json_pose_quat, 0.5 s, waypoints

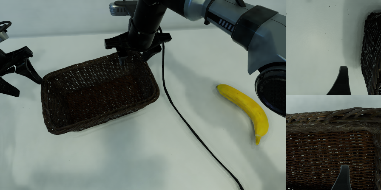R 401 42 126, 9 28 -96, 34 -91 -24, 62. L 320 314 131, -3 -30 -95, 34 -90 28, 64. Camera 57 6 512, 50 2 -86, -1 -100 -4
{"right": {"position": [0.401, 0.042, 0.126], "rotation": [0.133, -0.975, -0.165, -0.066], "gripper": 0.062}, "left": {"position": [0.320, 0.314, 0.131], "rotation": [0.148, 0.974, 0.167, -0.038], "gripper": 0.064}}

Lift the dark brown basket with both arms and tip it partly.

{"right": {"position": [0.380, 0.003, 0.121], "rotation": [0.123, -0.978, -0.167, -0.031]}, "left": {"position": [0.294, 0.270, 0.121], "rotation": [0.148, 0.974, 0.168, -0.039], "gripper": 0.058}}
